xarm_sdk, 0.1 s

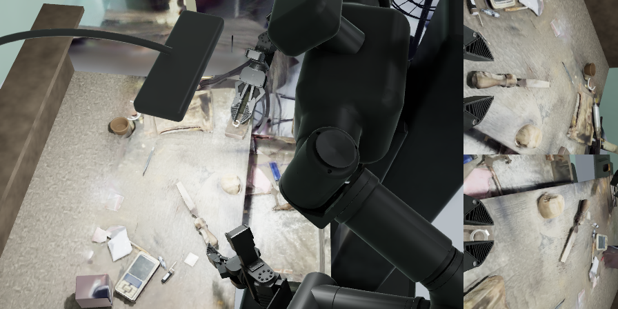R 254 -216 53, 12 82 -56, 99 -14 0, 20. L 176 209 107, 62 -54 -57, -66 -75 0, 45. Camera 25 648 1174, 15 -54 -83, -96 -28 1
right.set_servo_cartesian([253.7, -215.7, 52.7, 179.6, -56.2, 82.4])
right.set_gripper_position(156)
left.set_servo_cartesian([175.8, 209.4, 107.0, 179.6, -55.2, -40.7])
left.set_gripper_position(353)

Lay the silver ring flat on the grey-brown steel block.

right.set_servo_cartesian([252.6, -223.4, 46.6, 180.2, -55.6, 80.8])
right.set_gripper_position(0)
left.set_servo_cartesian([175.6, 209.7, 106.8, 179.6, -55.3, -40.6])
left.set_gripper_position(360)
